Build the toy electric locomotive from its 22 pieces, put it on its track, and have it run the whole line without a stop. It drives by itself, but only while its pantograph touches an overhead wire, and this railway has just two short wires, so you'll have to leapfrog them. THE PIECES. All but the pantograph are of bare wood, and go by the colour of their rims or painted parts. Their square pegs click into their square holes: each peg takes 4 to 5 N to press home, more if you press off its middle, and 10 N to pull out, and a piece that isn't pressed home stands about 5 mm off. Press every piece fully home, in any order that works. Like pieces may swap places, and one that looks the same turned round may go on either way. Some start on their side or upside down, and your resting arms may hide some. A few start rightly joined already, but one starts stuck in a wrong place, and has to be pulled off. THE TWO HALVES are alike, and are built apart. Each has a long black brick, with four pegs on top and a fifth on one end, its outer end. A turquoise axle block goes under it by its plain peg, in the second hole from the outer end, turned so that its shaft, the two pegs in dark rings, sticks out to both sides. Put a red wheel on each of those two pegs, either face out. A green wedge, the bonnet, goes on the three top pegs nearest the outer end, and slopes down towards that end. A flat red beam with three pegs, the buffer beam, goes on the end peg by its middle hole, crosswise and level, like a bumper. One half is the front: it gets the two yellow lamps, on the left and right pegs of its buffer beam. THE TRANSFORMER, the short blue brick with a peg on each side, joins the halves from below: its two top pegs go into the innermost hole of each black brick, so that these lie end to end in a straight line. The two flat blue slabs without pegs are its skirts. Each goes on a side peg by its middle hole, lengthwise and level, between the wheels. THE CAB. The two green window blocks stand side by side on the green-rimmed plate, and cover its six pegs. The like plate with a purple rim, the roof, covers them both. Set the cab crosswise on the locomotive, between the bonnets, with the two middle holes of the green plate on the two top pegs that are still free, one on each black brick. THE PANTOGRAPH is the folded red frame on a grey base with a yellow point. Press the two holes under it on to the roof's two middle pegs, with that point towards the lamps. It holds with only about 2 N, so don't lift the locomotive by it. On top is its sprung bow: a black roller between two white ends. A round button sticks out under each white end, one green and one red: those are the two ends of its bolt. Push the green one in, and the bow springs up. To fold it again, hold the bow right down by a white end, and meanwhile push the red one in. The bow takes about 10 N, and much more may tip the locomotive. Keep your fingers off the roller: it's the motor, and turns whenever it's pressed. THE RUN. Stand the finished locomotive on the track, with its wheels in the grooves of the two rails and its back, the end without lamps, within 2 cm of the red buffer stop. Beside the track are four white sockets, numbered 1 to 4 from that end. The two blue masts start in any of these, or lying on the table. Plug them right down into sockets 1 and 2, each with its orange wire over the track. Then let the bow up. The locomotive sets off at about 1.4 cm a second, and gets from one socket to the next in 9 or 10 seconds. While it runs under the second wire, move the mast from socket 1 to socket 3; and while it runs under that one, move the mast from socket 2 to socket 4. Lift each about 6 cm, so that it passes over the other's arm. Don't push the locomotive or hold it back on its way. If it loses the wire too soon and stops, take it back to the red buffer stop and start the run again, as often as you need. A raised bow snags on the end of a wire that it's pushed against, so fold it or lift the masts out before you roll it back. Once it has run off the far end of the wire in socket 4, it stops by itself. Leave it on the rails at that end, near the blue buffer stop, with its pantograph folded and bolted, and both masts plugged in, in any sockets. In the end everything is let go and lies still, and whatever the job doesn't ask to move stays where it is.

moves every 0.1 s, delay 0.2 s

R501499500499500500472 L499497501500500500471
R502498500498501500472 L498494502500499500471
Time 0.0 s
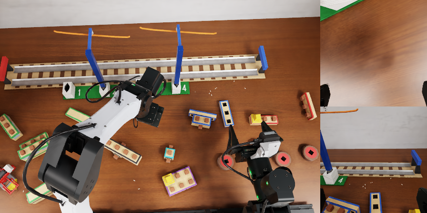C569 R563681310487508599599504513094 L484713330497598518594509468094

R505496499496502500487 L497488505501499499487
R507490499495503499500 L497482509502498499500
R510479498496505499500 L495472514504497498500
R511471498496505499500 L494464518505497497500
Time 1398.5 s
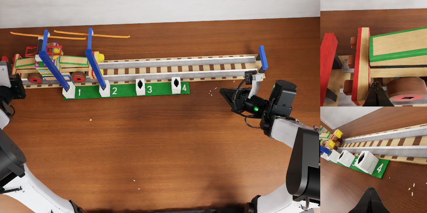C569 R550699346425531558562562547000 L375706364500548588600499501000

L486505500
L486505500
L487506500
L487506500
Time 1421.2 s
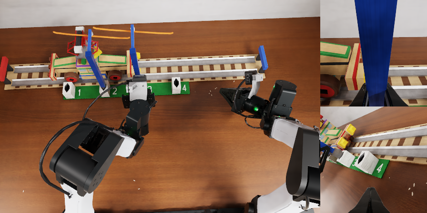C569 R550699346425531558562562547000 L483699357496518598600499504016

L483567481480499509490
L483567481480499509490
L483567481480499509490
L484570483482498506490
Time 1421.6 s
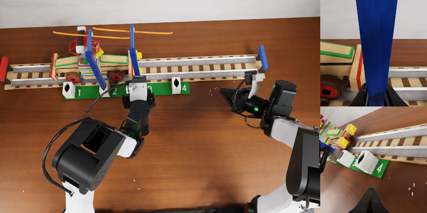C569 R550699346425531558562562547000 L483699357496516599600498505016

L484570483482498506490
L484570483481499507490
L484570482479499507490
L484570482479499507490
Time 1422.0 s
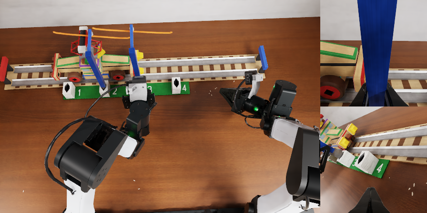C569 R550699346425531558562562547000 L482699357495514599600497505016

L484570482479500507490
L484570482479500507490
L484570482479500507490
L484570482479500507490
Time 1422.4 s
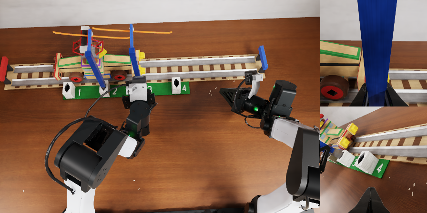C569 R550699346425531558562562547000 L482699357495514599600497506016

L484570482479500507490
L484570482479500507490
L484570482479500507490
L484570482479500507490
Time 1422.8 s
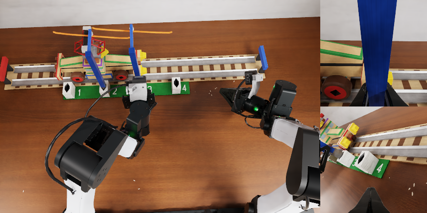C569 R550699346425531558562562547000 L482699357495514599600497506016

L484570482479500507490
L500500500500500500490
hold
L499505500
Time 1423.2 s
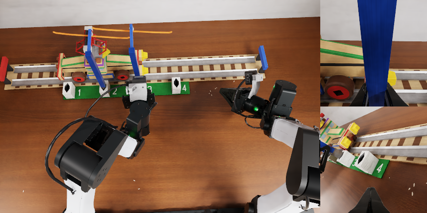C569 R550699346425531558562562547000 L482699357495514599600497506016

L497505500
L497505500
L497505500
L497505500
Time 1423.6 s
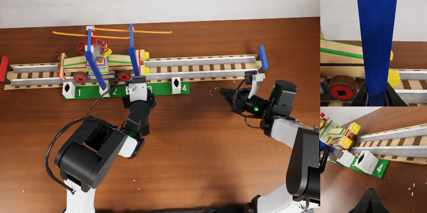C569 R550699346425531558562562547000 L482699357495514599600497506016

L497505500
L497505500
L498505500
L499505500
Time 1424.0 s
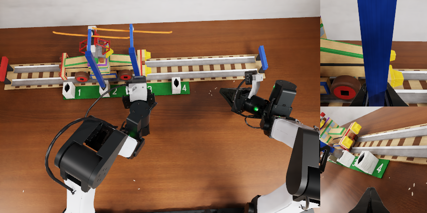C569 R550699346425531558562562547000 L482699357495514599600497506016

L499505500
L499504500
L499505499
L499505499
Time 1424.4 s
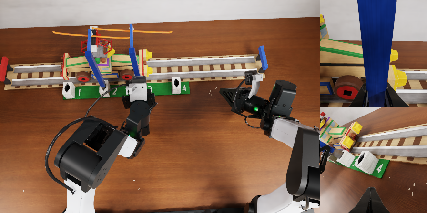C569 R550699346425531558562562547000 L482699357495514599600497506016

L497509499493501503490
L496513498487503506490
L495527494485503507490
L493534488488503506490
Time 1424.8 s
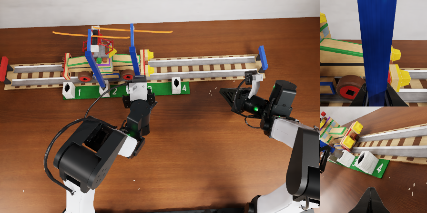C569 R550699346425531558562562547000 L483700357495518598600499505016

L491546483487502508490
L491550482486502509490
L492556483486501506490
L492560485487500503490
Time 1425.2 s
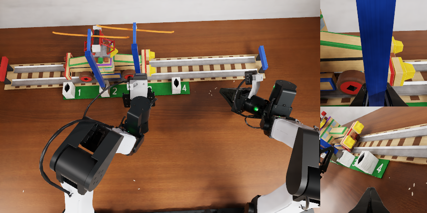C569 R550699346425531558562562547000 L483702358497523597600500503016

L492553485489501508490
L492549485489503512490
L492547485488503510524
L493545486487502507524
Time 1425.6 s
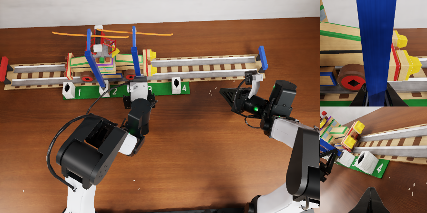C569 R550699346425531558562562547000 L483705358497522597600500504016

L495522493494501504518
L495485503505498499500
L494481491505497499500
L494483477503497500500
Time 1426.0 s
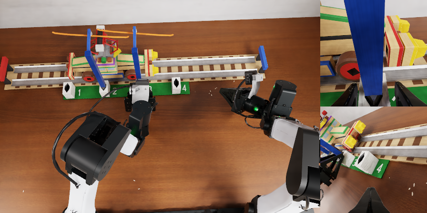C569 R550699346425531558562562547000 L484710357499525597600502501039

L486488463501497501500
L480496455498497502500
L479504465496496503500
L469504480497496503500
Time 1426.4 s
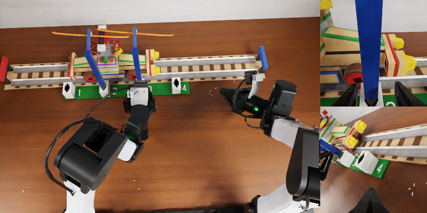C569 R550699346425531558562562547000 L483702352500519598600499500039

L459505491498497503500
L452508495497498503500
L450508494497499504500
L455506491497501504500
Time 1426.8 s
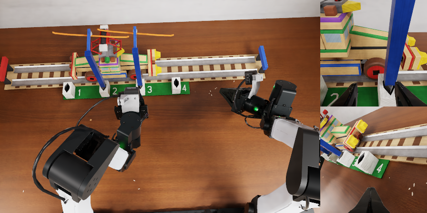C569 R550699346425531558562562547000 L475700348497518598600497503039

L459506490497502505500
L460510492496503505500
L460515494496503505500
L467517494495503505500
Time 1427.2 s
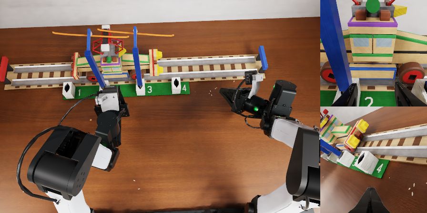C569 R550699346425531558562562547000 L460699348495517598600497506039

L483517505495503505500
L495519514494503504500
L498516521496502503500
L495513516497501503500
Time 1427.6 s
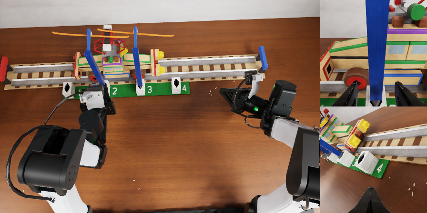C569 R550699346425531558562562547000 L451699351496515599600498504039

L493517511495500503500
L493520508494499503500
L493520505494499503500
L493520502494498503500
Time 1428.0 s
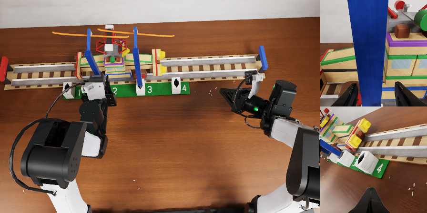C569 R550699346425531558562562547000 L451698358498514599600498502039

L492519500494498503500
L492518498494498503461
L493518495495498503461
L497517494495500503484
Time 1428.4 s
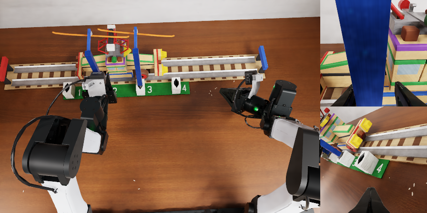C569 R550699346425531558562562547000 L451699360498514599600498503028

L498516493495499502484
L498510494497499502484
L497503495499499501490
L497504495
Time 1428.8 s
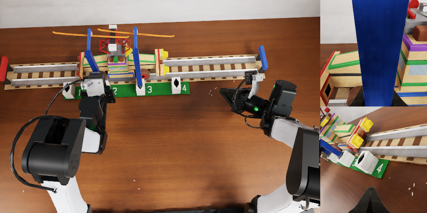C569 R550699346425531558562562547000 L450699360497514599600499503016

L497504495
L497504495
L497504495
L497504495
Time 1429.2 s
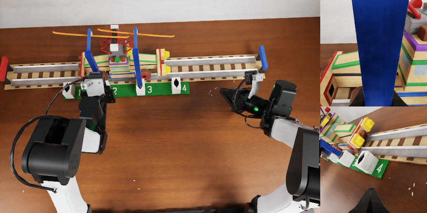C569 R550699346425531558562562547000 L450699360497514599600499503016

L497504495
L498504495
L498504495
L498504495
